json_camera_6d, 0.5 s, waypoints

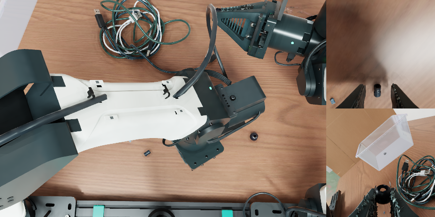R 94 -150 573, -93 -33 17, 33 -53 79, 14. L 52 69 671, 3 31 95, 52 81 -28, 27. Camera 685, -1 -32 -95
{"right": {"position": [0.094, -0.150, 0.573], "rotation": [0.168, -0.786, -0.596, 0.327, -0.526, 0.785], "gripper": 0.014}, "left": {"position": [0.052, 0.069, 0.671], "rotation": [0.855, -0.501, 0.135, 0.518, 0.808, -0.281], "gripper": 0.027}}

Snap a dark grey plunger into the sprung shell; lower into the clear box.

{"right": {"position": [0.095, -0.151, 0.573], "rotation": [0.168, -0.785, -0.596, 0.327, -0.526, 0.785], "gripper": 0.007}, "left": {"position": [0.041, 0.078, 0.683], "rotation": [0.851, -0.495, 0.174, 0.525, 0.806, -0.273], "gripper": 0.026}}
